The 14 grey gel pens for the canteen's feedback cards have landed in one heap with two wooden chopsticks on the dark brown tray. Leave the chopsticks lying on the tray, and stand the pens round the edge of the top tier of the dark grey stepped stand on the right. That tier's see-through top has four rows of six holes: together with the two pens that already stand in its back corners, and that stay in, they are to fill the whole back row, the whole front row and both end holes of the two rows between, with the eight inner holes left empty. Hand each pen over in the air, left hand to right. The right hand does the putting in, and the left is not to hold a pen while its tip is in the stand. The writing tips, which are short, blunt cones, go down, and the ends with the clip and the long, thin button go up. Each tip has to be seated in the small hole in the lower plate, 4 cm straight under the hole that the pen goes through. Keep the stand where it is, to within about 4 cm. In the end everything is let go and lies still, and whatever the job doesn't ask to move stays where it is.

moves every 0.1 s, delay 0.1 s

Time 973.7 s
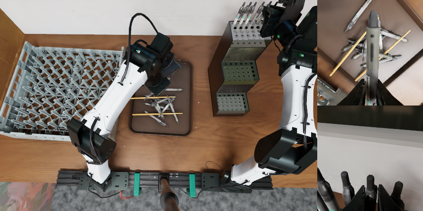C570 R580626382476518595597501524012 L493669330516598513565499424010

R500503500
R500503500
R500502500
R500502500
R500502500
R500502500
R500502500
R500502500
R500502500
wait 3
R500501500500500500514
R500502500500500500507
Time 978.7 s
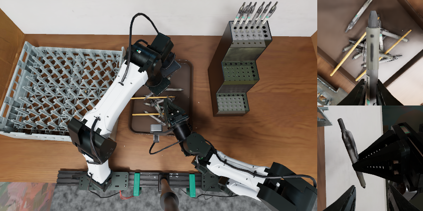C570 R497665315455496589501400496031 L493669330515598513565500424010

R480517526504504484500
R487502524503503493500
R493497514503501498500
R497499506
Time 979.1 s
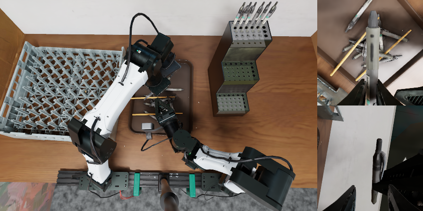C570 R492671319458500591484402492031 L493669330515598513565500424010

R497502505
R497502504
R497501504
R498500503
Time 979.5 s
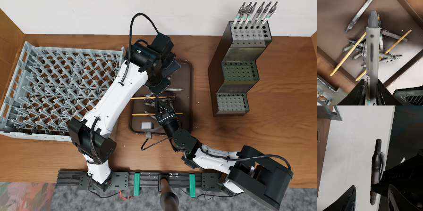C570 R491671320458499591484402491031 L493669330515598513565500424010

R499500502
hold
hold
hold
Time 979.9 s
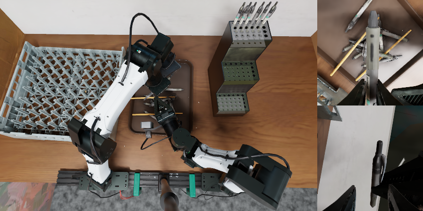C570 R491671321458499591484402491031 L493669330515598513565500424010

hold
L506501495500502500491
L512502491500505500491
L517503486500506500491
L517504485500506500491
